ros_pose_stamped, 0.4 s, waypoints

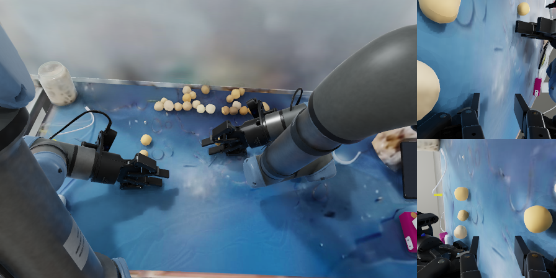R 497 -12 33, -4 88 -47, 2 -47 -88, 40. L 391 107 32, 11 -88 -46, 7 -45 89, 39. Camera 4 3 711, 61 -2 -79, 3 -100 4
right_pose: {position: {x: 0.4965, y: -0.0125, z: 0.0334}, orientation: {x: -0.856, y: -0.019, z: 0.011, w: 0.516}}
right_gripper: {position: 0.0397}
left_pose: {position: {x: 0.3911, y: 0.1067, z: 0.0323}, orientation: {x: 0.852, y: 0.058, z: 0.030, w: 0.519}}
left_gripper: {position: 0.0394}

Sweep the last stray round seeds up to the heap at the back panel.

right_pose: {position: {x: 0.5400, y: -0.0123, z: 0.0313}, orientation: {x: -0.857, y: -0.019, z: 0.012, w: 0.516}}
right_gripper: {position: 0.0391}
left_pose: {position: {x: 0.4582, y: 0.1141, z: 0.0310}, orientation: {x: 0.852, y: 0.059, z: 0.030, w: 0.519}}
left_gripper: {position: 0.0396}
